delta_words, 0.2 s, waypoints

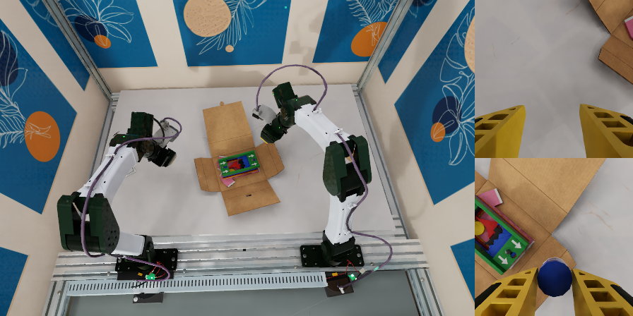R 97 835 588, -37 90 23, 56 2 83, 30. L -277 821 504, 11 89 45, 82 17 -55, 52. Camera 956, -2 86 50, 100 2 0

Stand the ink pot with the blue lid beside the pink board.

R left 16 up 16 near 29 tipaway 3 cw 4 tipleft 1 close 12 L right 0 tipaway 0 close 1
